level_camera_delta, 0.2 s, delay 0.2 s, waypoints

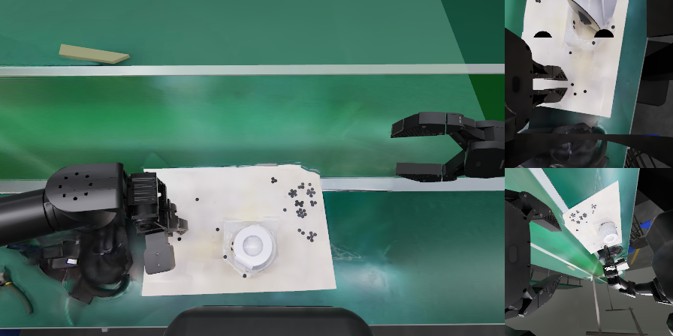R 247 459 218, -84 50 22, -44 -86 27, 108. L -202 717 113, 0 100 1, -98 0 -18, 20. Camera 762, 0 93 37, 100 0 0

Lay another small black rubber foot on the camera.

R500500500500500500499 L500508494500500500501
